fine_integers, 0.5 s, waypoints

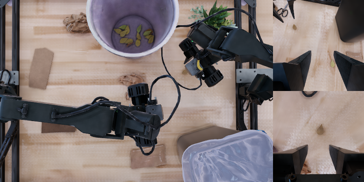R 86 -228 68, -20 28 -94, -82 -58 0, 43. L -68 -85 169, 2 -58 -82, -99 -15 8, 43. Camera -12 -25 856, 2 -1 -100, -1 -100 1
8644,-22779,6766,-26147,13581,4642,4344,-6780,-8452,16943,20131,-16922,5605,4327

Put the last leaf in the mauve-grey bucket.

8702,-22696,6818,-26146,13525,4608,4366,-14233,-7508,4766,19790,-19370,4790,4434
